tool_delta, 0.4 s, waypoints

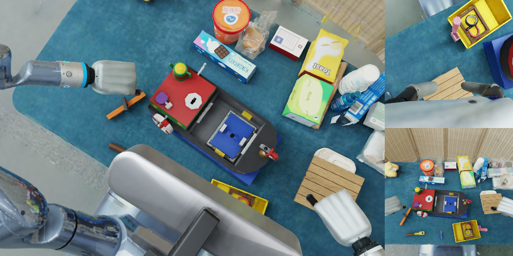R 311 844 -65, -14 99 -10, -56 0 83, 36, tips -15 100 120, -28 132 136, -31 81 85, -49 78 81, -63 79 64. L -195 876 252, -17 97 -17, 99 16 -4, 27, tips 16 98 118, 36 124 134, 29 80 71, 47 78 67, 63 84 55. Camera 1083, 0 99 17, 100 0 0

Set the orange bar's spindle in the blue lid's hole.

R500500500500500500506t500500500i500500500r500500500 L528504640502490466508t500500501
